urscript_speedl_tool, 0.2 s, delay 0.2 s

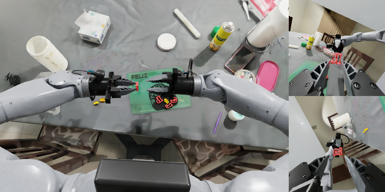R 18 581 212, -100 3 0, 2 92 -39, 42. L -38 594 208, 100 4 2, 4 -43 -90, 29. Camera 825, 0 96 28, 100 0 0

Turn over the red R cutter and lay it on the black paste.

speedl(in_tool([0.001, 0.000, -0.002, 0.00, 0.00, 0.00]), a=5) # right
rq_move(124) # right
speedl(in_tool([-0.003, 0.002, -0.002, 0.00, -0.01, 0.00]), a=5) # left
rq_move(188) # left
